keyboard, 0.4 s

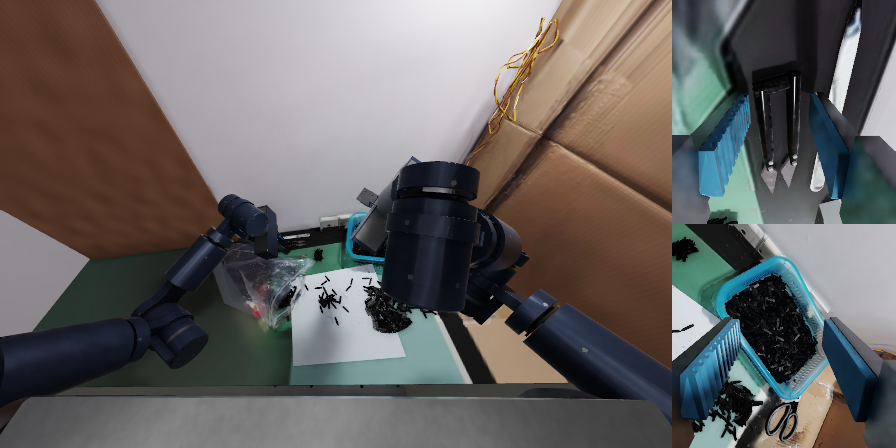R 91 367 322, 2 80 60, 59 -49 64, 44. L -206 682 447, 18 95 26, -15 -23 96, 32. Base. Head 0 52. Camera 703, 0 78 62, 100 0 0

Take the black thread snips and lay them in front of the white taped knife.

L> a2 r27 s3
